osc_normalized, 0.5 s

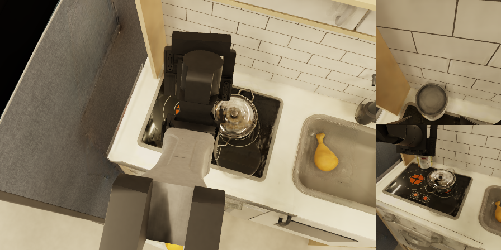R 458 76 155, 83 21 -52, 24 -97 -2, 73. Camera 149 -3 819, 29 10 -95, 30 -96 -1

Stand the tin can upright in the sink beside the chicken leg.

[0.008, 0.018, -0.014, 0.002, -0.016, 0.012, -1.00]
